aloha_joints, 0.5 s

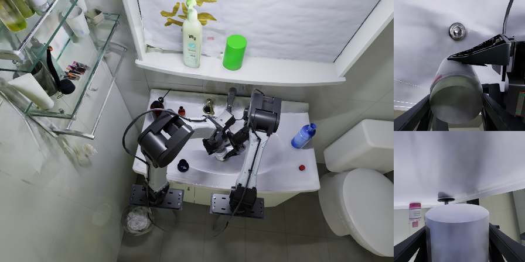R joints -9 142 78 -72 -37 34, 251 -96 69, -48 68 -56, -84 -54 7, 61. L joints -41 101 53 -27 6 -68, 242 -76 126, 11 -24 -96, 43 -86 27, 56. Camera -174 -3 1031, 48 3 -88, 10 -100 2
[-0.714, 1.771, 0.917, -0.472, 0.111, -1.191, 0.57, -0.149, 2.480, 1.362, -1.260, -0.643, 0.598, 0.63]

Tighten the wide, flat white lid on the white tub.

[-0.726, 1.771, 0.913, -0.483, 0.122, -0.367, 0.54, -0.148, 2.483, 1.366, -1.274, -0.612, 0.596, 0.21]
